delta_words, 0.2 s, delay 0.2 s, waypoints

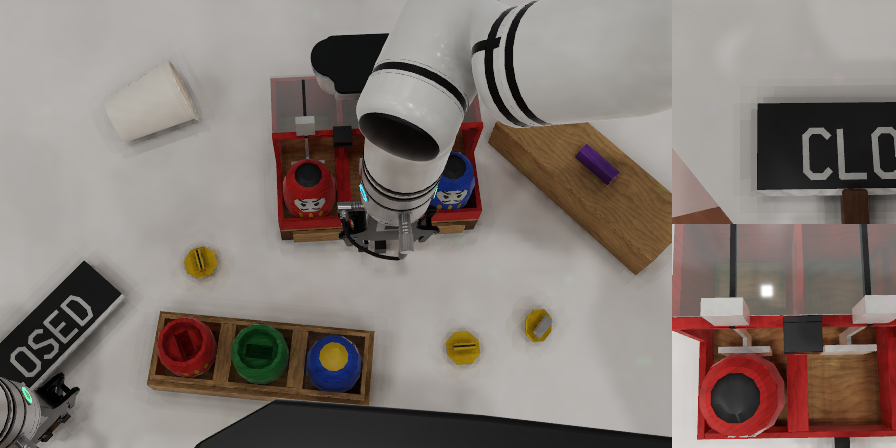R 47 692 252, -1 100 9, 100 0 6, 34. L -272 739 84, -10 99 8, 65 0 76, 16. Camera 764, 0 93 36, 100 0 0

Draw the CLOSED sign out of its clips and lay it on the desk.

R right 0 tipaway 0 close 1 L right 2 down 11 near 1 tipaway 0 open 14
